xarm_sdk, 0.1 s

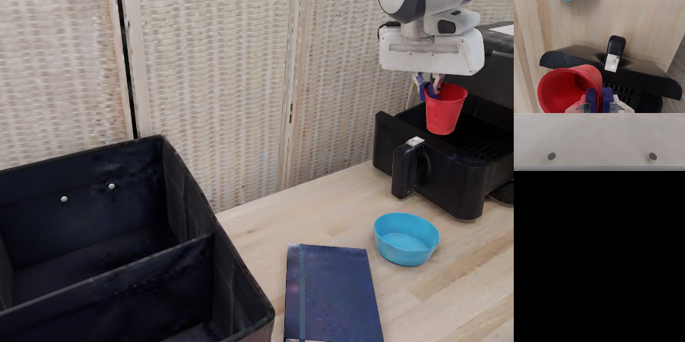R 453 -245 238, -16 -17 -97, 98 13 -18, 6. Camera -88 508 551, 73 -47 -50, -54 -84 2
arm.set_servo_cartesian([453.5, -245.3, 238.1, -169.4, 8.4, 99.0])
arm.set_gripper_position(62)

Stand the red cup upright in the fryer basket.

arm.set_servo_cartesian([458.8, -276.4, 235.0, -169.4, 9.1, 93.5])
arm.set_gripper_position(0)
